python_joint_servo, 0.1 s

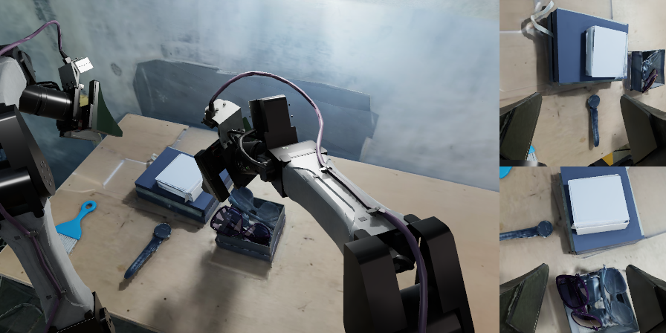R joints 38 106 85 -16 -30 -20, 351 142 193, 24 83 -51, 96 -28 -1, 86. L joints 44 114 109 -71 49 33, 363 422 208, 64 -43 -64, -10 -87 49, 87. Camera -85 -79 717, 65 24 -72, 34 -94 0
right.servo_j([0.666, 1.851, 1.488, -0.272, -0.522, -0.344])
right.gripper.move(0.086)
left.servo_j([0.772, 1.987, 1.897, -1.245, 0.859, 0.574])
left.gripper.move(0.087)

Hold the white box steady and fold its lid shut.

right.servo_j([0.651, 1.836, 1.502, -0.274, -0.564, -0.344])
right.gripper.move(0.087)
left.servo_j([0.778, 1.980, 1.921, -1.283, 0.889, 0.572])
